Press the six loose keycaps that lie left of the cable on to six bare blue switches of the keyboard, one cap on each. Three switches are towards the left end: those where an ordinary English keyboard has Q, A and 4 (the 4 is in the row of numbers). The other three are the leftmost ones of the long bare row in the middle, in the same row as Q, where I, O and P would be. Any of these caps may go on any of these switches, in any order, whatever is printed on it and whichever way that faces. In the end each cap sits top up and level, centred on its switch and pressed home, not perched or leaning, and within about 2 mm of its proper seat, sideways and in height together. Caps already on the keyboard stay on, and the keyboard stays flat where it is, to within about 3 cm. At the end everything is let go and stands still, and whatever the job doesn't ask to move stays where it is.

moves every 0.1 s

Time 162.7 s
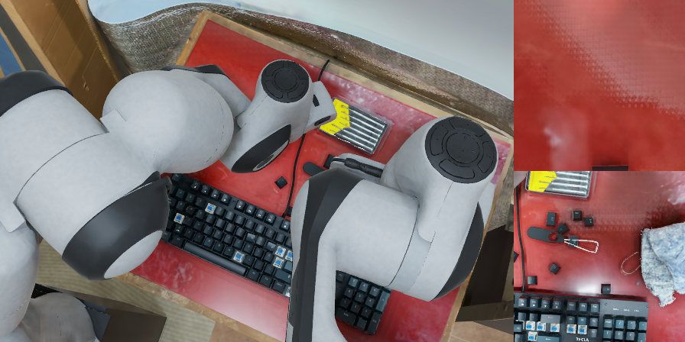C576 R548715289498600500593502464078e508628182 L511784336500600500592500538024e456646287

L506511505
L507510505
L507509506
L507508506
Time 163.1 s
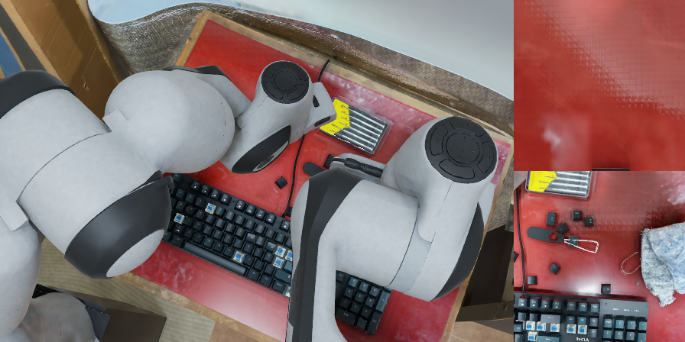C576 R548715289498600500593502464078e508628182 L511785336500600500592500538024e456646287

L506507505
L506507505
L505507504
L504506503
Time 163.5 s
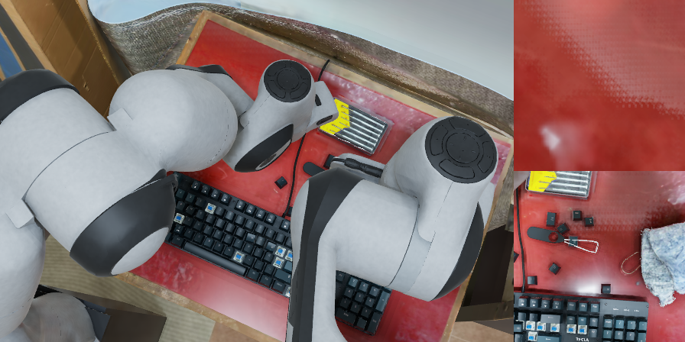C576 R548715289498600500593502464078e508628182 L513786337500600500592500538024e457648288

L502504502
hold
hold
L499497499
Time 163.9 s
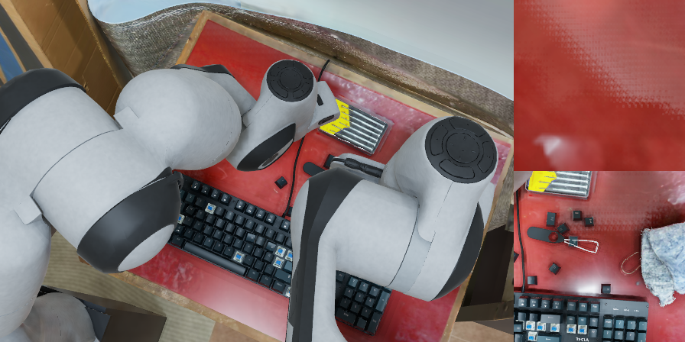C576 R548715289498600500593502464078e508628182 L513788338500600500593500538024e458649289

L499496499
L499497499
L499497499
L499497499
L499497499
L499497499
L499497499
L498498498
L498499498
L498500498
L498500498
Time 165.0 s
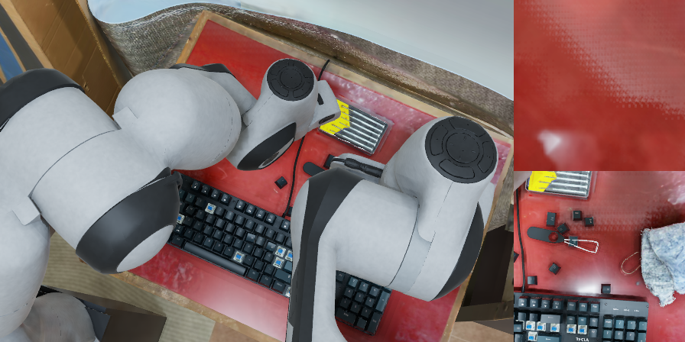C576 R548715289498600500593502464078e508628182 L513787338500600500593500538024e458649289

L498500498
L498500498
L498500499
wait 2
L500499501500500500495
